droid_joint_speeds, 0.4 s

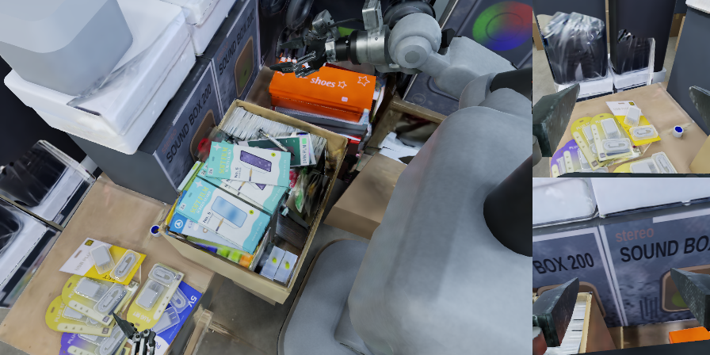R joints -102 52 73 138 62 -41 1, 427 -334 365, 90 18 -39, 16 -98 -8, 78. L joints 96 -61 -70 -135 -40 32 24, 420 334 368, 93 -25 -26, -26 -97 0, 88. Camera 173 213 955, 20 -39 -90, -89 -46 0

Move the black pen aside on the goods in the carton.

[-0.11, -1.06, 0.18, 0.08, 1.95, 0.03, 1.78, 0.37, 0.00, 0.00, 0.00, 0.00, 0.00, 0.00, 0.00, 0.00]
